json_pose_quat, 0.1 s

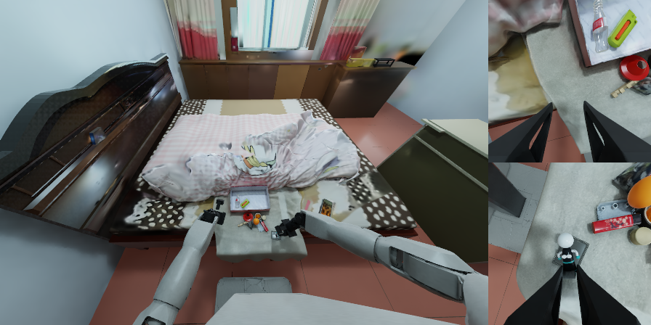R 395 -171 30, -14 44 -88, 95 30 0, 21. L 481 222 94, 36 -9 -93, -26 -97 0, 50. Base. Camera 160 58 991, 66 0 -75, 0 -100 -1
{"right": {"position": [0.395, -0.171, 0.030], "rotation": [0.195, -0.575, -0.782, -0.141], "gripper": 0.021}, "left": {"position": [0.481, 0.222, 0.094], "rotation": [0.023, 0.974, -0.127, 0.187], "gripper": 0.050}, "base": [0.000, 0.000, 0.000]}

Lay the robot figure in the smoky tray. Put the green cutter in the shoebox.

{"right": {"position": [0.397, -0.170, 0.029], "rotation": [0.194, -0.576, -0.782, -0.140], "gripper": 0.016}, "left": {"gripper": 0.051}}
